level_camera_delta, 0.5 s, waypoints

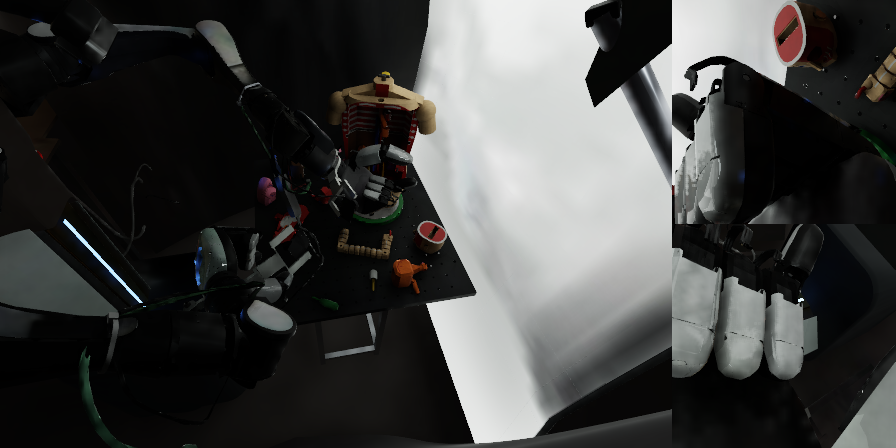R -121 479 320, 15 97 21, 79 1 -62, 53, tips 49 118 76, 54 42 81, 28 80 14, 41 79 -2, 54 79 -14. L 131 433 503, 90 -25 35, 29 96 -5, 37, tips 39 -105 75, 39 -42 77, 23 -73 15, 37 -72 0, 52 -72 -12. Camera 630, -1 76 65, 100 2 0

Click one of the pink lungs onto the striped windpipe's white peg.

R500500500500500500504t500499500i500501500 L430518457533553480497t500500500i500500500
